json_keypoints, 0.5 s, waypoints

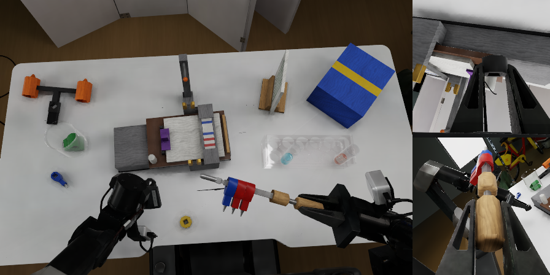R 204 -149 323, 30 93 19, 80 -14 -58, 22. L 295 164 95, 55 -24 -80, 8 97 -24, 23. Camera 159 29 895, 30 -2 -95, -6 -100 0
{"right": {"points": [167.9, -260.7, 300.5, 187.3, -145.7, 335.4, 220.9, -151.5, 310.9]}, "left": {"points": [229.0, 193.2, 191.3, 296.7, 185.1, 90.2, 293.2, 143.2, 100.5]}}

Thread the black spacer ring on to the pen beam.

{"right": {"points": [167.8, -260.7, 300.5, 196.1, -147.2, 329.1, 212.1, -150.0, 317.4]}, "left": {"points": [216.4, 205.4, 302.5, 277.3, 120.4, 242.7, 272.8, 108.7, 258.2]}}
